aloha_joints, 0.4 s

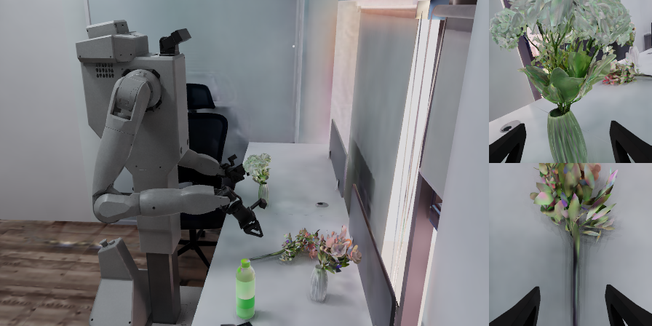R joints 16 -19 6 112 -12 -53 6, 479 -227 127, 61 18 -77, 26 -96 -1, 55. L joints -27 17 16 -87 27 -40 61, 385 332 148, 72 -67 17, -63 -74 -22, 71. Camera 571 -1757 980, -9 93 -34, 100 10 0
[-0.469, 0.292, 0.287, -1.515, 0.468, -0.698, 1.061, 0.79, 0.280, -0.338, 0.101, 1.946, -0.217, -0.929, 0.107, 0.61]

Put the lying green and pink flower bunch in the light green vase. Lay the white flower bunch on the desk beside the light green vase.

[-0.367, 0.262, 0.244, -1.482, 0.421, -0.665, 1.035, 0.78, 0.078, -0.512, 0.335, 1.764, -0.622, -0.951, -0.194, 0.61]
